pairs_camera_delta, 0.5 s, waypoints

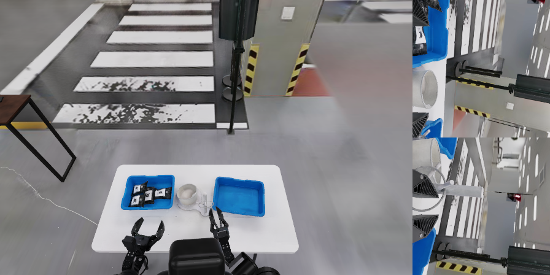R 44 395 1184, -24 -69 69, 97 -25 9, 27. L -268 407 1113, 23 -63 74, 97 4 -26, 108. Camera 1342, -1 -66 -75

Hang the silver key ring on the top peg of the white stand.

R: position x=+7 y=+8 z=-55 rotation rx=-0.1 ry=-0.1 rz=+0.1 grip=+1
